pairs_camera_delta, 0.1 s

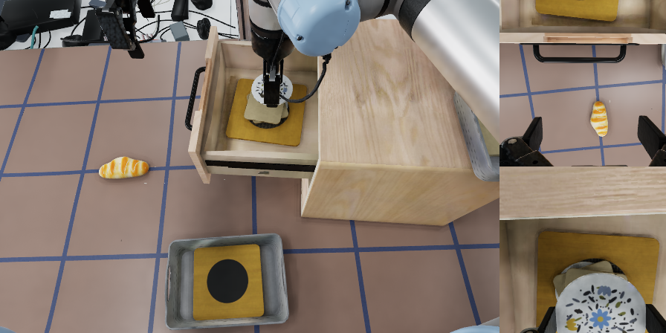R 47 -156 638, 5 43 90, -8 90 -42, 81. L -175 -216 532, 5 41 91, -8 91 -41, 88. Camera 807, -5 -42 -91

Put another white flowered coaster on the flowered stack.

R: position x=+14 y=-29 z=-67 rotation rx=+0.3 ry=-0.1 rz=+0.1 grip=-5 | L: position x=+0 y=+0 z=+0 grip=+1
